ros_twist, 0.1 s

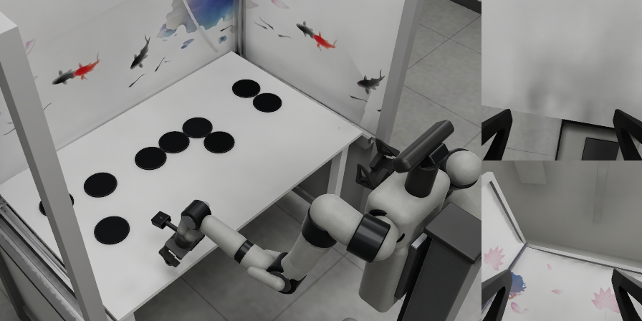R 253 -163 361, 36 35 86, 10 -94 33, 89. L 553 301 63, 32 5 -94, 17 -99 0, 89. Base. Camera -338 929 1573, 49 -49 -72, -71 -71 0

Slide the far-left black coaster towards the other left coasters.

right_twist: {linear: {x: 0.000, y: 0.000, z: 0.000}, angular: {x: 0.00, y: 0.00, z: 0.00}}
right_gripper: {position: 0.089}
left_twist: {linear: {x: 0.000, y: 0.000, z: 0.000}, angular: {x: 0.00, y: 0.00, z: 0.00}}
left_gripper: {position: 0.089}
cmd_vel: {linear: {x: 0.049, y: 0.002}, angular: {z: 0.01}}
